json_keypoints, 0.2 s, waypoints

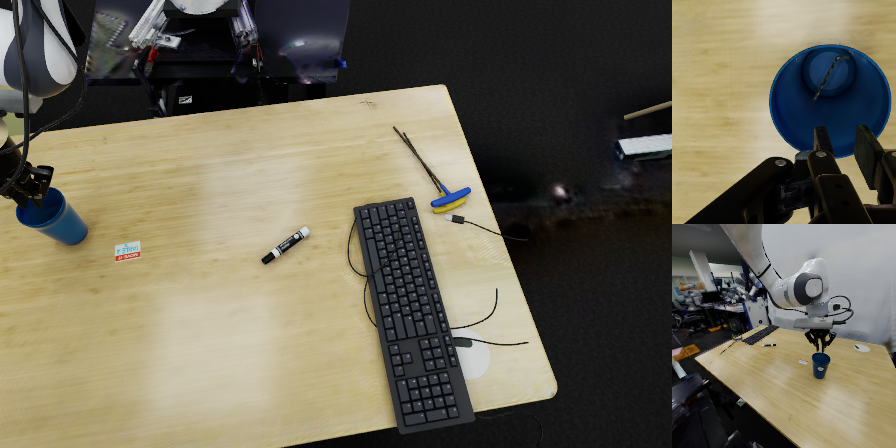R 604 -217 161, 3 -14 -99, -7 99 -14, 22. Camera 995 311 820, -45 1 -89, 2 100 1
{"arm": {"points": [600.4, -200.2, 279.5, 605.2, -237.6, 163.7, 602.2, -196.3, 157.8]}}

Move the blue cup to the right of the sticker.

{"arm": {"points": [589.8, -183.2, 282.1, 592.0, -221.7, 165.7, 588.7, -172.2, 160.0]}}
